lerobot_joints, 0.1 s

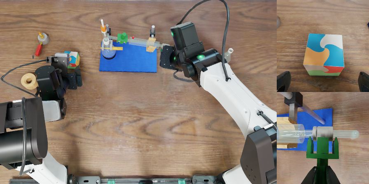R joints 23 99 75 -32 -3 31, 408 -72 164, 50 25 -83, -4 -95 -31, 11. L joints 8 106 33 40 10 7, 419 287 56, 84 -4 -54, -5 -100 0, 78. Camera 31 33 906, 32 -1 -95, -1 -100 1
{"right_j1.pos": 23.3, "right_j2.pos": 99.1, "right_j3.pos": 74.6, "right_j4.pos": -31.6, "right_j5.pos": -2.7, "right_j6.pos": 30.5, "right_grip.pos": 12, "left_j1.pos": 8.0, "left_j2.pos": 105.8, "left_j3.pos": 32.5, "left_j4.pos": 39.8, "left_j5.pos": 9.9, "left_j6.pos": 6.5, "left_grip.pos": 85}

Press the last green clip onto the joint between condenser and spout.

{"right_j1.pos": 22.9, "right_j2.pos": 100.5, "right_j3.pos": 75.9, "right_j4.pos": -31.5, "right_j5.pos": -2.8, "right_j6.pos": 30.2, "right_grip.pos": 0, "left_j1.pos": 8.0, "left_j2.pos": 105.8, "left_j3.pos": 32.5, "left_j4.pos": 39.8, "left_j5.pos": 9.9, "left_j6.pos": 6.5, "left_grip.pos": 85}
